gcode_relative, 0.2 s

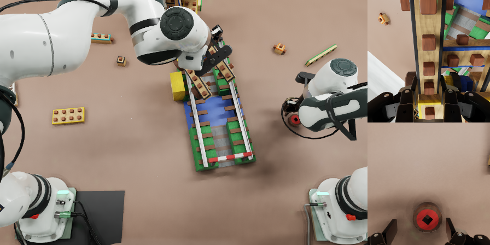R 307 -414 43, -1 -1 -100, -24 -97 1, 76. L 465 -54 278, 46 -27 -85, -41 78 -47, 32. Camera -93 19 1035, 35 1 -94, 0 -100 -1

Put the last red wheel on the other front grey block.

T1 G91 G1 X0.0 Y0.0 Z0.0 A0.1 B-0.2 C-0.2 S75.9
T2 G91 G1 X0.0 Y0.0 Z0.0 A0.0 B0.0 C0.0 S0.4
